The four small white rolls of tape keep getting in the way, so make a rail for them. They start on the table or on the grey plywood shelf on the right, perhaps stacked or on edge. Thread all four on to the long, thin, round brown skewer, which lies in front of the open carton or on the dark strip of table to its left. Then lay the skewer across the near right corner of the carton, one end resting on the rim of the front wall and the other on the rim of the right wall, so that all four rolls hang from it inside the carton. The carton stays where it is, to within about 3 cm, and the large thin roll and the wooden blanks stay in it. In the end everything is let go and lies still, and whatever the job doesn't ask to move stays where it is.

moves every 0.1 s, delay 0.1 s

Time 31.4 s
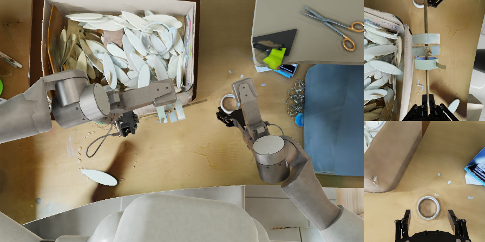C579 R532763315480577561595500531070e601715216 L472733298527596507526500403004e383642267

R496520512
R498519507
R499513503
R500509501
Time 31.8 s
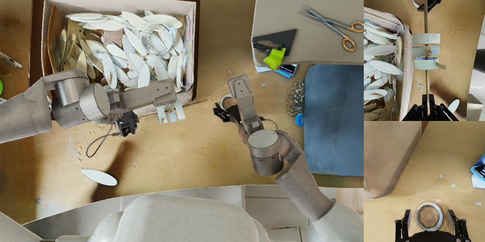C579 R532770319480577561595500531070e599716218 L472733298527596507526500403004e383642267

R499503501500500500460
R499502500499500500460
R499500500500500500470
R500500500500500500479
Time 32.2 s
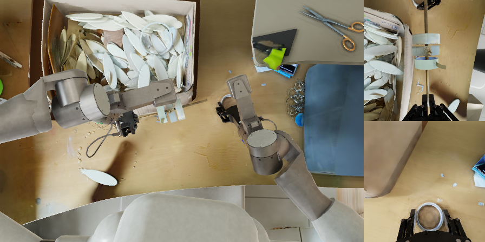C579 R531771319480577561595500531051e599716218 L472733298527596507526500403004e383642267

R500501500500500500478
R500501500500500500478
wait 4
R501496500
R501490500
R499479499498500505490
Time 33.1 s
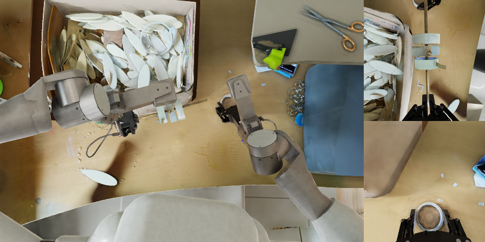C579 R531769319480577561595500531051e600716218 L472733298527596507526500403004e383642267

R498472497497500510490
R499470495496501517490
R498473492494502522490
R499475492493502523490
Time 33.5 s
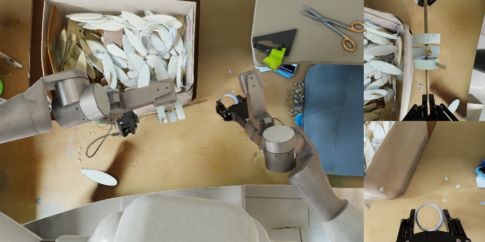C579 R529759316462574555592525529051e603713215 L472733298527596507526500403004e383642267

R499475491492501524490
R499476491492502525490
R500477491492502524490
R500479490492502524490
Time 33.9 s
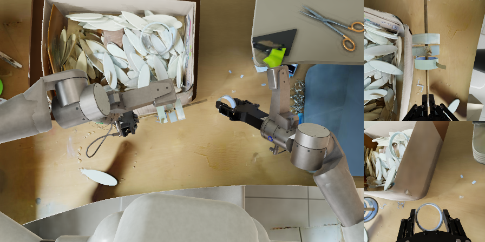C579 R525747311436561548576561524051e606709208 L472733298527596507526500403004e383642267

R501479491492502525490
R500479491491502525490
R500479492491502525490
R496480497491502525490
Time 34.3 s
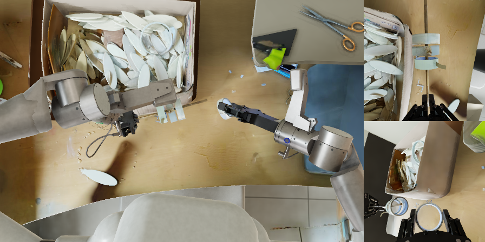C579 R524738308420541544552584516051e606707204 L472733298527596507526500403004e383642267

R495484503491502525490
R493486511492501525490
R491488516492501524490
R493491515495501517490
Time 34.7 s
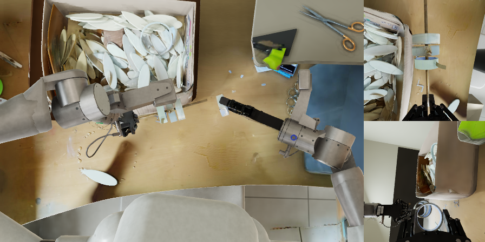C579 R521731311410512542515599503051e602711204 L472733298527596507526500403004e383642267

R495494510497501511490
R498496505499500505490e502500506
R499498501e504497504
hold
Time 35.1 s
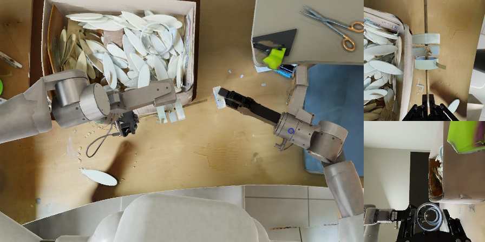C579 R520729313409505542505600500051e599714207 L472733298527596507526500403004e383642267

hold
hold
R495500499
R490500498
R478502494
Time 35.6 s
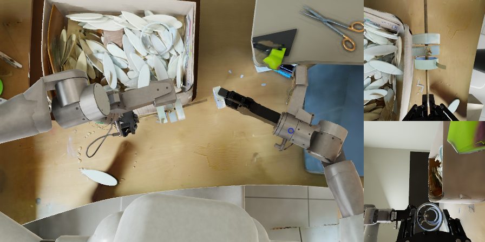C579 R519729313409505542505600500051e599714207 L472733298527596507526500403004e383642267

R468503491500499501490
R462506488
R461508489
R467505491
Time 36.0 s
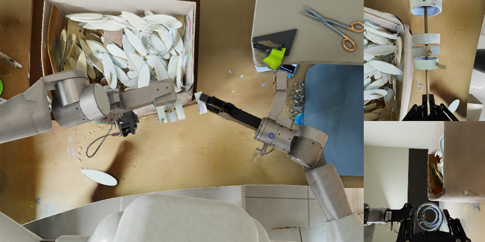C579 R505733309409505542505600500051e594718206 L472733298527596507526500403004e383642267

R474503492
R484501496
R489500497
R495499499500500500521
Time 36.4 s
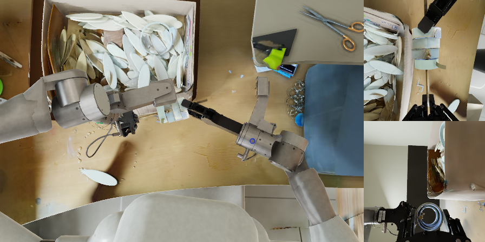C579 R498734307409504541505600500051e590720205 L472733298527596507526500403004e383642267

R498499500500500500521
R499499500500500500517
hold
hold
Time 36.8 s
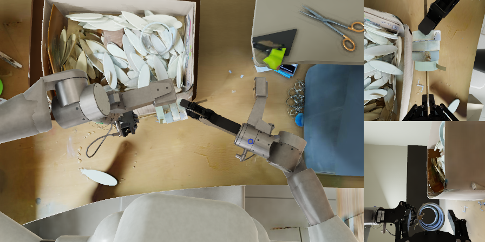C579 R498734307409505541505600500070e590720205 L472733298527596507526500403004e383642267

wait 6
R506499497
R513499495
R531499491
R544498488
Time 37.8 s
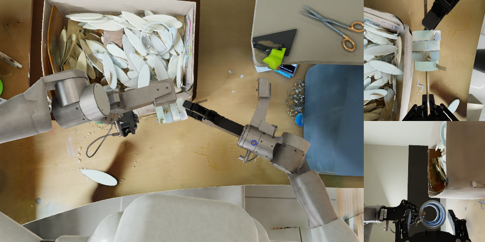C579 R503732305409503541503600500070e593717203 L472733298527596507526500403004e383642267

R555497492 L501498501500499499497
R558495496 L501496503499498499497
R558495500 L502490507498493497497
R556496501 L502484511497489496497
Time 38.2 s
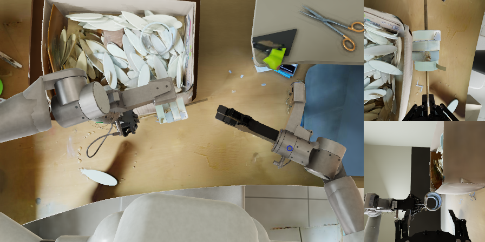C579 R524729302409503541503600501070e603708199 L473732298528596505530496405004e383642267

R541498501 L503482517497485495497
R527500501 L504482520496483495497
R512501500e512487503 L504488523496483495497
R506501501e512488505 L505494526496483494497
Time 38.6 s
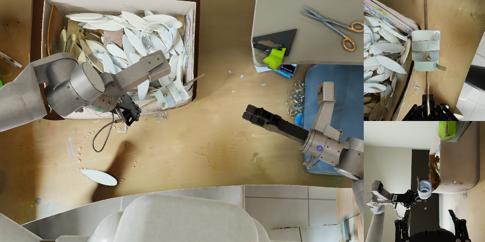C579 R536727303409503542504600501070e609702199 L475726305534594506550487414004e383642267

R501503499 L505504523496486495497
R501502499 L504511519496488496497
L504516510497492497497
L503518506498495498497
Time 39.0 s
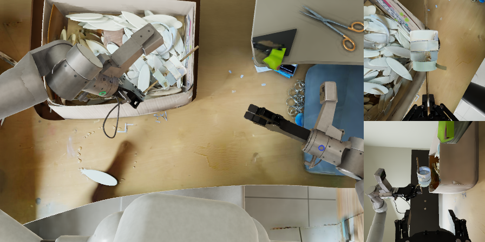C579 R536728303409504541505600500070e611700200 L476729313538592508563480425004e384648269

Re506494503 L502520502
Re506493503 L501521501
R500502499 L500519499
L501516499
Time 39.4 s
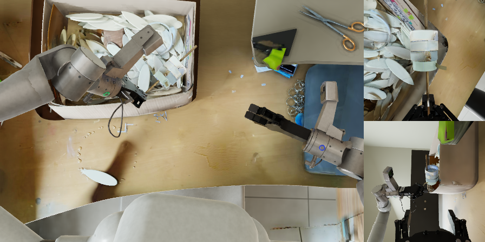C579 R536728303409504541505600500070e612698200 L477736314538592508564479426004e384654270

L500512500
L500509500
L500505500
L501503500
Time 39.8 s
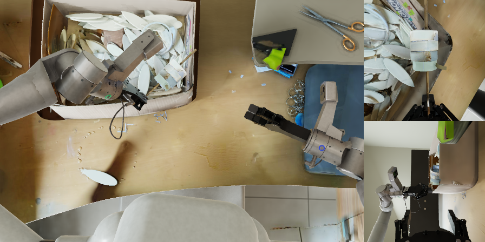C579 R536728303409504541505600500070e612698200 L476740313538592507564479426004e384658270

hold
hold
hold
hold
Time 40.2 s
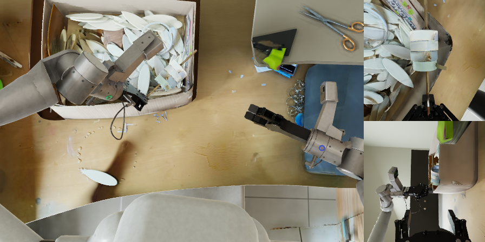C579 R536728303409504541505600500070e612698200 L477741313539592507564479426004e384658270

L500500501501500500509
hold
L500501500500500500514
hold
hold
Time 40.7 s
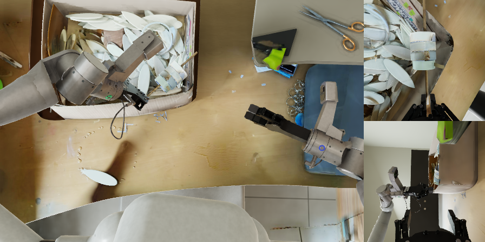C579 R536728303409504541505600500070e612698200 L477741314538592508564479426011e384658270

L500501499500500500492
L500501499500500500491
L500501499500500500495
hold
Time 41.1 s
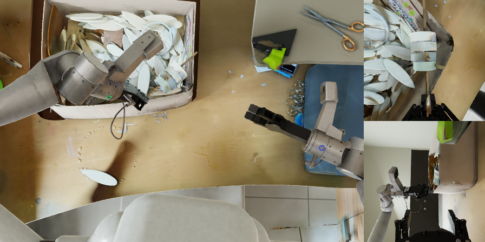C579 R536728303409504541505600500070e612698200 L477741314538592508564480426006e384658270

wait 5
L500499500500500500506
L500498500500500500506
L500494500500500500506
L500491500
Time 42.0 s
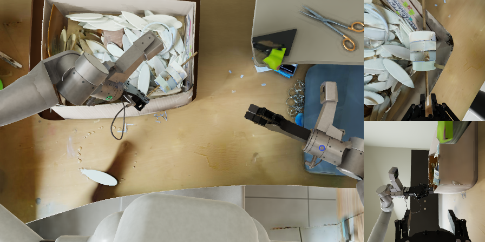C579 R536728303409504541505600500070e612698200 L477741313538592508564479426012e383658270

L495481499501502498500
L489472498502504497500e488481482
L478466496505507494522e479481464
L470464493508509493522
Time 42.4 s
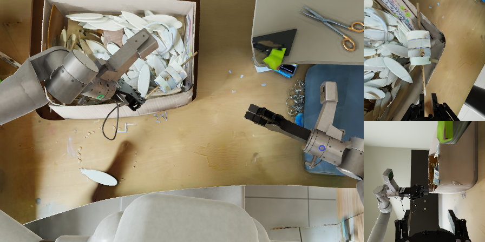C579 R536728303409504541505600500070e612698200 L474733312542590507560478423017e380655265

L474473492505506494515
L483482494503504496500
L492491499502502498500e495494486
L497496501e499493495
